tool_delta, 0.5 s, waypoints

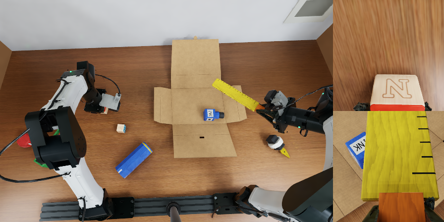R 323 605 246, -61 62 50, 62 -1 78, 20. L -290 767 319, 0 100 0, -12 0 -99, 30. Camera 797, -1 93 37, 100 1 0

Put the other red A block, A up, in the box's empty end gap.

R500500500500500500496 L487513421504499489495
